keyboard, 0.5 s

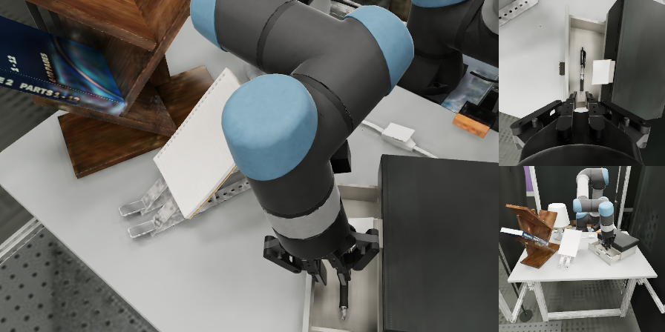R 63 570 270, 24 97 0, 97 -24 -10, 18. Camera 675, -5 79 61, 100 7 0

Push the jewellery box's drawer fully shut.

> a62 f13 s5 e2 j9 x1
